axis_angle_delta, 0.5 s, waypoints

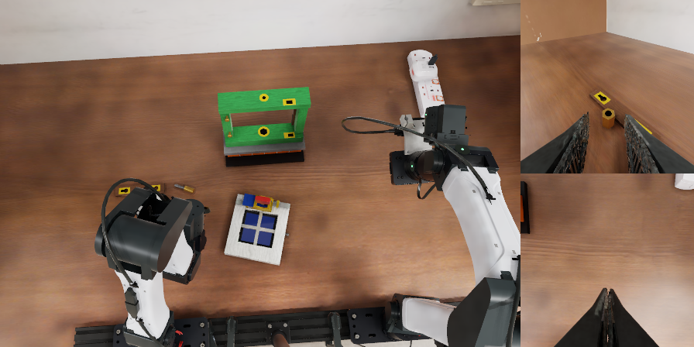R 316 -287 142, 35 1 -94, 2 -100 0, 0. L 306 303 45, 65 71 -26, 74 -68 0, 36. Camera 27 34 909, 36 -2 -93, -6 -100 -1

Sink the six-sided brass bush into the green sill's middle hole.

right position: 0.0 0.0 0.0; rotation: 0.76 -0.65 0.07 0.1
left position: 1.5 1.5 -1.8; rotation: 0.26 -0.11 0.96 2.9; gripper: 3.4
